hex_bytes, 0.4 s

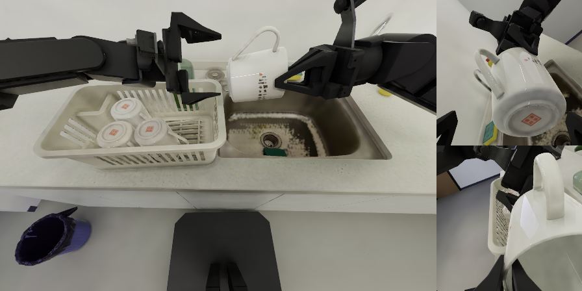R 116 161 232, -97 23 -4, 4 34 94, 6. L -7 159 277, 100 0 -2, -1 70 -72, 100. Base. Camera 413, 0 86 51, 100 0 0

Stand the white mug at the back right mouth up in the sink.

63B9D969071D5DD87AFFF83083E61673977F7EE0038008007F0
